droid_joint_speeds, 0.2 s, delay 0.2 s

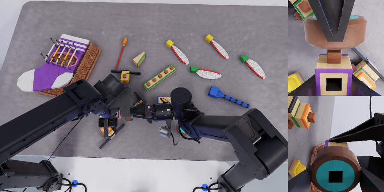R joints 36 98 33 50 -53 -112, 225 35 116, -2 99 -17, -14 16 98, 51. L joints -45 85 66 -58 0 46, 223 98 108, 14 -15 -98, -99 -4 -14, 31. Camera -12 -14 824, 39 1 -92, 3 -100 0

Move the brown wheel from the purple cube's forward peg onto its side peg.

[0.00, 0.00, 0.00, -0.01, 0.00, 0.00, 0.59, 0.01, 0.09, 0.06, -0.02, 0.13, -0.06, 0.82]
